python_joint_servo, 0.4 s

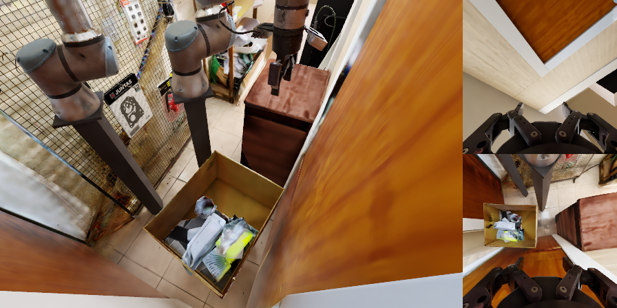R joints -69 -107 134 -123 -90 -19, -286 -467 350, -11 -5 -99, 64 -77 -3, 88. L joints -87 -97 32 -156 -14 -11, -75 -180 1268, -12 -98 16, 59 -20 -78, 88. Camera -752 -154 746, 55 -18 -81, -30 -95 0
right.servo_j([-1.212, -1.864, 2.334, -2.151, -1.562, -0.331])
right.gripper.move(0.088)
left.servo_j([-1.516, -1.696, 0.559, -2.724, -0.238, -0.196])
left.gripper.move(0.088)

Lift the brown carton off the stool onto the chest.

right.servo_j([-1.148, -1.803, 2.483, -2.225, -1.675, -0.338])
